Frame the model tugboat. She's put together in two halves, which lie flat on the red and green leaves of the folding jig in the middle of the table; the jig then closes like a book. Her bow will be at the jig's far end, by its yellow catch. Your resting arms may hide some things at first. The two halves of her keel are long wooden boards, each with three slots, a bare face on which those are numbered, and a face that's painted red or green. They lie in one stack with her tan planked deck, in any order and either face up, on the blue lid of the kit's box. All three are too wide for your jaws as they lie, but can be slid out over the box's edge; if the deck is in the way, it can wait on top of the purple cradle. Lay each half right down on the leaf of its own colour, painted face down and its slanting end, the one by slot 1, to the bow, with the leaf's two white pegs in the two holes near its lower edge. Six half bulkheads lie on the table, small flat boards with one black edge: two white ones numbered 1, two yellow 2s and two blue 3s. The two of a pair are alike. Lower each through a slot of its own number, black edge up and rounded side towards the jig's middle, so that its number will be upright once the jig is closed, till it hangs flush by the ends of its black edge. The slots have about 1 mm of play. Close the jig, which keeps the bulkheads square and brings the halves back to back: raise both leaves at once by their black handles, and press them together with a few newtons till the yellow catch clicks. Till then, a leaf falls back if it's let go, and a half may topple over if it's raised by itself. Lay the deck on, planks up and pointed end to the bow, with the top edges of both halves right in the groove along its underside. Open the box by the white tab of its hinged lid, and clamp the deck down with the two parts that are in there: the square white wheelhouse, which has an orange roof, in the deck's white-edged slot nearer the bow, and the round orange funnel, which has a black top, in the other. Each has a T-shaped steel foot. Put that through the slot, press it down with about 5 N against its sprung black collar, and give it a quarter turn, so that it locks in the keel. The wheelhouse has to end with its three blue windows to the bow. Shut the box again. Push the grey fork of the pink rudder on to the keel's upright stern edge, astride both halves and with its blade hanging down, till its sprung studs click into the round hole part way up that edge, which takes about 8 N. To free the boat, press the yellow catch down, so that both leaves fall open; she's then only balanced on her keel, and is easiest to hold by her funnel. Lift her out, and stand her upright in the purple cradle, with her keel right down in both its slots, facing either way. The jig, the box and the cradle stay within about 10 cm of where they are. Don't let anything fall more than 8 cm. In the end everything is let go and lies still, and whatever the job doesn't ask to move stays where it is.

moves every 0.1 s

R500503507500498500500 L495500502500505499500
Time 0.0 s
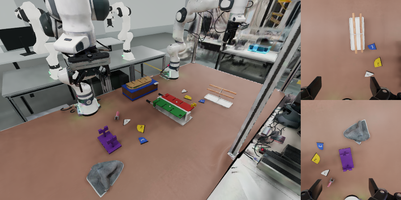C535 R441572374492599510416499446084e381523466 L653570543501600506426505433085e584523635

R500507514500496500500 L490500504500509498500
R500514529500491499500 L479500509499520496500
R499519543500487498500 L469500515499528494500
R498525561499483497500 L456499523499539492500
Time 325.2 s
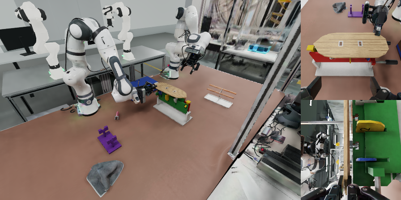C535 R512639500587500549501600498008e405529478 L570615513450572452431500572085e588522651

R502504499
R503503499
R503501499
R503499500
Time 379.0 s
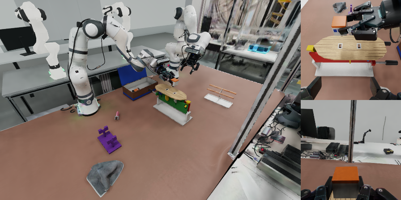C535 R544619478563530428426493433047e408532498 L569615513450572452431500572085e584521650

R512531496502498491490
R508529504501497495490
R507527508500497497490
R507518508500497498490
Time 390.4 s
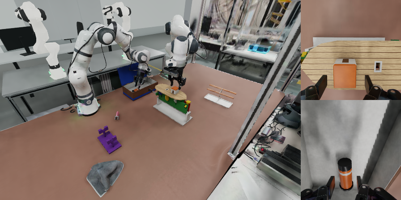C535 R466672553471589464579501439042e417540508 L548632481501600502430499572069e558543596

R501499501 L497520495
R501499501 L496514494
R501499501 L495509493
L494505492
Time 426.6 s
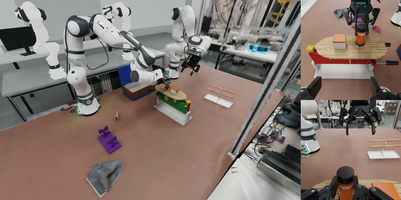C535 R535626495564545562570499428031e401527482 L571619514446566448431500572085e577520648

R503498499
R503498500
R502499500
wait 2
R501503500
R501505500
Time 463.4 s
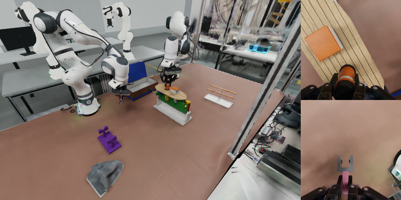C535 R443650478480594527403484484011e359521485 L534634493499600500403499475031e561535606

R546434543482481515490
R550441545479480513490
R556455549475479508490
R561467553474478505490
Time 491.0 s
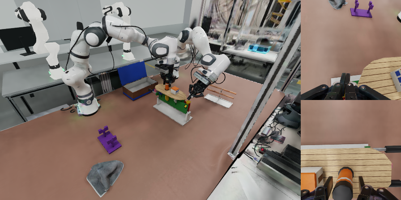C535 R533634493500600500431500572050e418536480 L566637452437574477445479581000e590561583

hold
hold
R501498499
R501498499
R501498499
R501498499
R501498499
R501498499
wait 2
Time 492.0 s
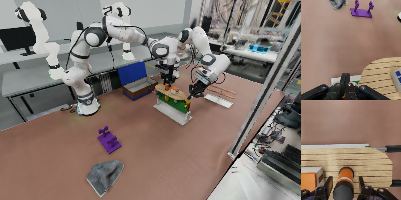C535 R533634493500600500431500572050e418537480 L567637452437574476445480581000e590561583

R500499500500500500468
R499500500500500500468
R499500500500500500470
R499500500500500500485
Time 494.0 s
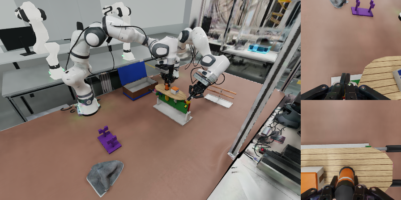C535 R533634493500600500431500572031e418537480 L567639452438575476444479581000e590561582

L501518500
L500517500
L500515500
L499511500
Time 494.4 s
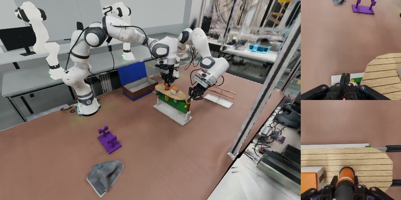C535 R533634493500600500431500572031e418537480 L567643452438575477444479580000e590562582

L499509500
L499507500
L499507500
L499506500
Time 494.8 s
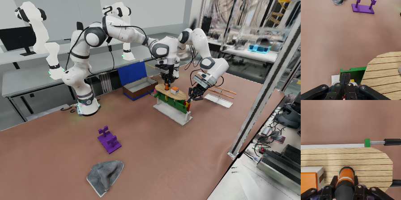C535 R533634493500600500431500572031e418537480 L567644452438575476445480581000e590562582

L499505499
L499504500
L500504500
L500504500
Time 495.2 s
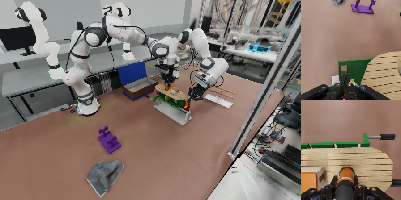C535 R533634493500600500431500572031e418537480 L567644452438575476445480581000e590562582

L500504500
L500504500
L500504500
L500504500
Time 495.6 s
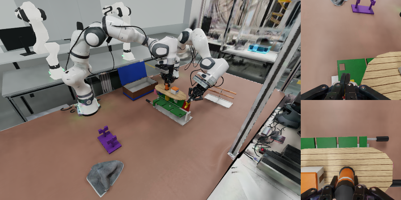C535 R533634493500600500431501572031e418536480 L567644452438575476445480581000e590562582

L500504500
L500504500
L500504500
L500497500
L500490500
L502479502
L504468503
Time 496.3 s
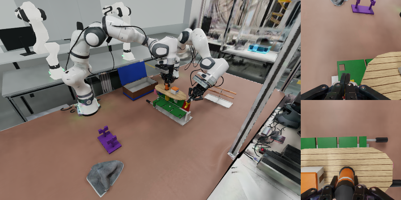C535 R533634493500600499431501572031e418536480 L567643452438574476445480581000e590562582

L512454506
L520444510
L524442513
L525445515
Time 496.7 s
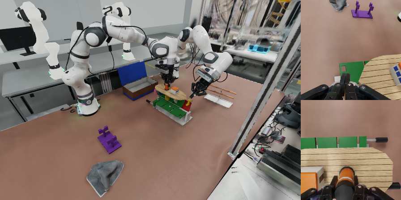C535 R533634493500600499431501572031e418536480 L572632452438574474445482582000e591558584

L520456514
L515465512503499500500
L508477509503499500500
L504484508503500500500
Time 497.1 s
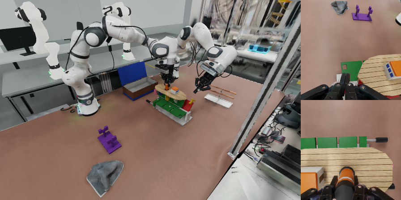C535 R533634493500600499431501572031e418536480 L576625454438574474445483582000e593555587

L501487507504500500500
L501488507504500500500
L502488507503500500500
L502488506503500500500
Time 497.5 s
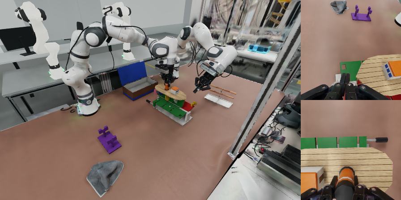C535 R533634493500600499431501572031e418536480 L575624455437573474445481581000e593555587

L503489506
L503492504
L503496503
L502500502
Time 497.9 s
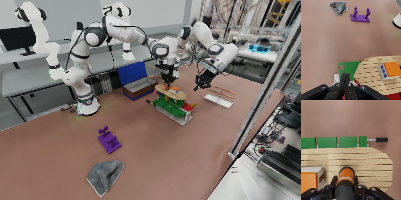C535 R533634493500600499431501572031e418536480 L576621456437573475445480581000e593555588

L501503501
L501504501
L500503500
L500503500
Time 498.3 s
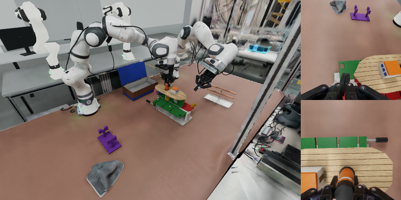C535 R533634493500600499431501572031e418536480 L576621456437574476445480581000e593554588

L499502500
L499502499
R499493501 L498500507499501499540
R499486501 L497497515498502497540
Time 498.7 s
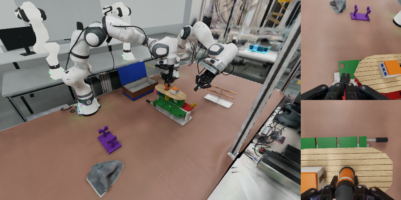C535 R533634493500600499431501572031e418536480 L576621456438574476445480581008e592553588

R498476500 L494492532495504494540
R497467498 L492486548492506491540
R493458491 L489480569489508487540
R488452485 L487476586487509484535
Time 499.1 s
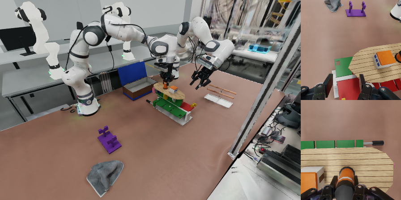C535 R530630493498600499431499572031e415535480 L574618465442577476449489586055e589543597

R474452471 L485475599486510482523
R459456459 L483475607486511480512
R443461446 L480478609486511479500
R431464439500501498490 L479480608486512478500
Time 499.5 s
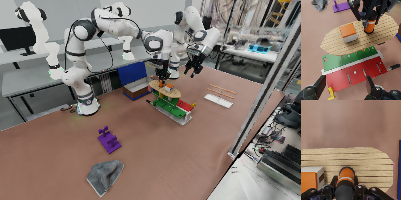C535 R518622483497600499431498573031e403528480 L568609491452583472460507591073e579526624

R425467436499501497490 L476483604486512478500
R424470437499501496490 L473484600486513477500
R424475439500500495490 L469485596486514477500
R426479440500500495490 L467485593487514476500
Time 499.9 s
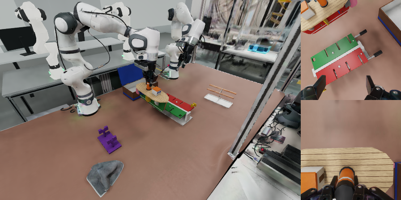C535 R494617464494600499433497574031e383522483 L558604519466589470477523595073e566521654

R429485441500499494490 L465486591487514476500
R432488440499499493490 L464486588487515476500
R434493441499499493490 L461488586488515477500
R435496440499500493490 L460490586489515477500
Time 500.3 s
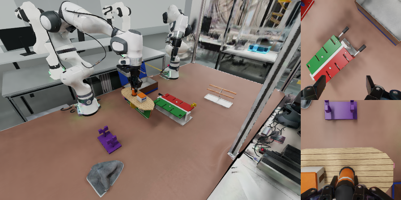C535 R470619447494600501433496575031e366521487 L544600543481592466500534594073e558529684

R436500440498500493490 L457492585491514477500
R437502438497499494490 L456494583491514477500
R442504439495499494490 L454496580492514477500
R448504441494498495490e475507519 L452498577493515477500
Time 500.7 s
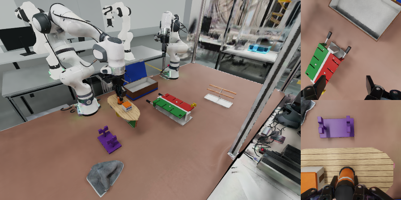C535 R449626432496600504435495575031e355522490 L528600567497593464523536590073e557545707

R459501448494498495490e482506517 L450500573494515478500
R467498454494498496490 L448502569495515478500
R478492461493498496490 L443503565497515479500
R487488466493498496490 L438502562498516479500e513505505
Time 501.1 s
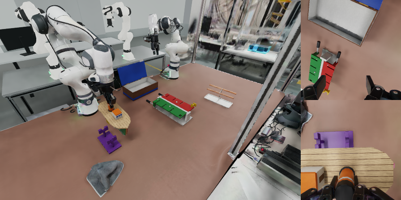C535 R436632424497600504435495576031e352523493 L512602588513591460544531584073e562556718

R496483473493498496490 L432502558500516479500e502490493
R502480477493498496490 L427503555502515479500
R504478479493498496490 L423505551505515480500
R505477479493498497490 L421507547507514481500
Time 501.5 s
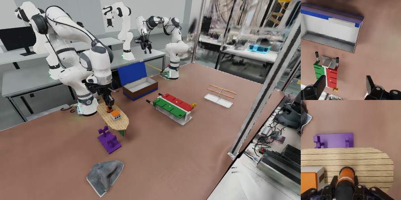C535 R435633423497600504435495576031e351523493 L493605606528585455562520576073e561556717

R505477479493498497490 L427506538508512483500
R505477479493498497490 L433504531508510485500e458467460
R505479482495499497490 L446503523507508488500e463472464
R504483487497499498490 L456504518507507491500
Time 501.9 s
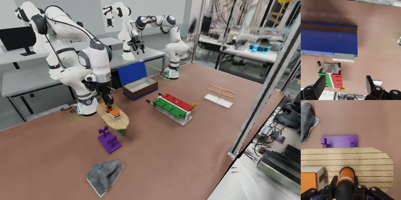C535 R436629419500600499434501575031e350523494 L475608616538581455571506570073e551550710

R503490492 L474511508506505495500
R501497496 L488517500505504497500
L498519495504502499500
R499504501 L501518492503502500500
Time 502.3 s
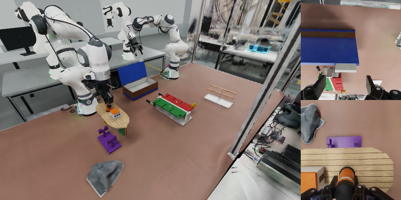C535 R436626417501600497433503575031e349524495 L472613617541581457572500569073e546548706

R500504501 L500513493502502501500
R500503501 L497509494501503502500
R501503500 L495505497501503502500
R502503499 L494503498501503503500
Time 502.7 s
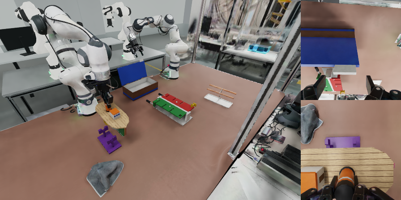C535 R436627418500600498433502575031e349524495 L474615615542580458572499570073e546548706

R502502499 L494503498501503502500
R502501499 L494503498501503502500
R503500499 L495503499502503502500
R502499499 L497502500502502501500
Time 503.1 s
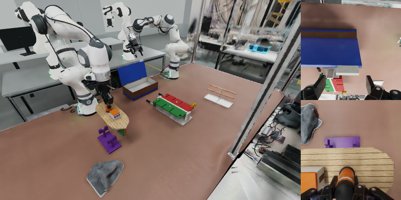C535 R436627417500600498433501575031e350523494 L472615615540581457573501569073e546548706

L499502501502502501500
L500501502
L500500502
L500500502
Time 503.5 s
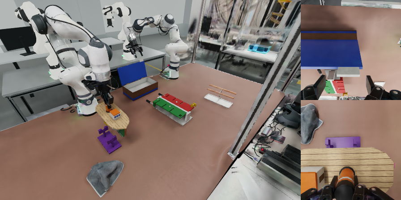C535 R436627417500600498433501575031e350523494 L472616615539582457574500568073e546547705

L500499502
hold
hold
hold
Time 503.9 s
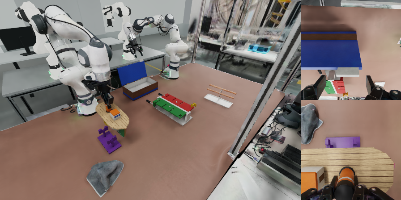C535 R436627417500600498433501575031e350523494 L472616615539582457574500567073e547547706

hold
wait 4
R493501496499500499490 L503505498
R486503490 L506510495
R477504483498500498490 L509516492
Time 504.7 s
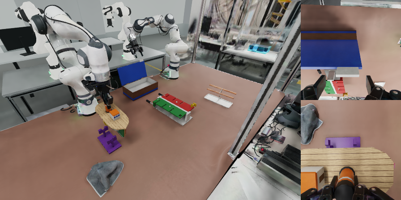C535 R435627416500600499433501574031e350523494 L473617614539582457574500567073e547547706

R469505478497501498490 L511520490
R468507477496501497490 L510519491
R469509479496501497490 L509517493
R478511488496500497490 L504512496
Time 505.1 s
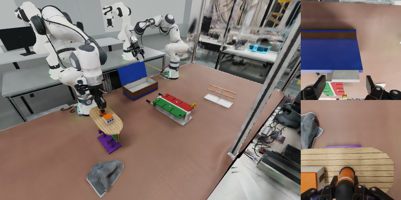C535 R427629409501600499434502575031e349523493 L476622611539582458574500568073e547547706

R486513495496500498490 L501507499
R492509500497499498490 L499504500
R495506501497499498490 L498502501
R495502500497499499490 L498502501
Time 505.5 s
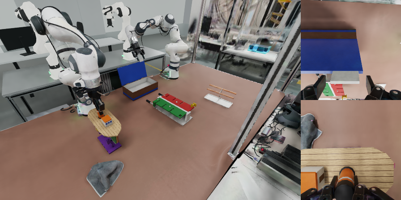C535 R426632408502600498434502575031e349523493 L477622611539582458574500568073e547547706

R496500499497500498490 L498502501
R496500499497500499490 L498502501
R496500499497500499490 L499502500
R495500500497500499490
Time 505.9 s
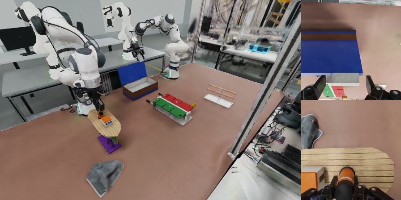C535 R425632408502600497434503575031e349524494 L476623611539582458574500567073e547547706

R496500501
R497499502 L500499498
R499499502 L500499498
R501499502 L500499498
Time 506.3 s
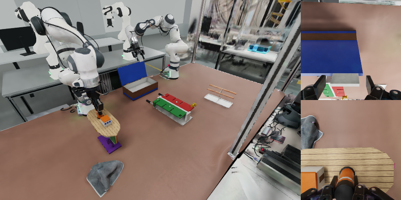C535 R424632408503600496434505575031e347524496 L476623611539582458574500567073e547547706

hold
hold
hold
hold
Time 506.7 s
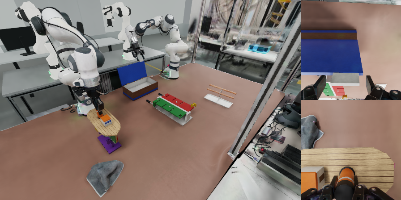C535 R424632409503600495433506574031e347524496 L476623611539582457574500567073e547548707

hold
hold
hold
hold
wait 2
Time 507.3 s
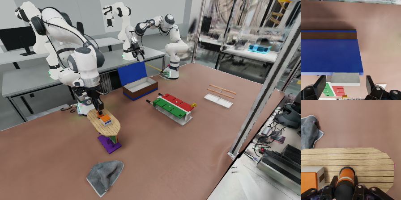C535 R424632409503600495434506574031e347524496 L477623611539582457574500568073e547548707

R501503498 L499499501500500501460
R500505498 L499499501500500501460
R500508498 L499499501500500501460
R500510498 L500499501500500501460
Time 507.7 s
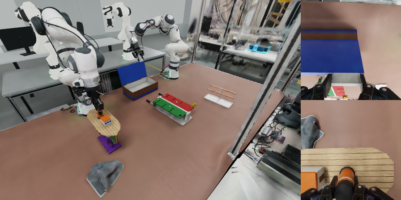C535 R424632408503600495434506575031e348524496 L476623611538582457574501567052e547548707

R500512499 L501499501500500500460
R500514499 L501499501500500500460
R499515499 L501499501500500500460
R499515499
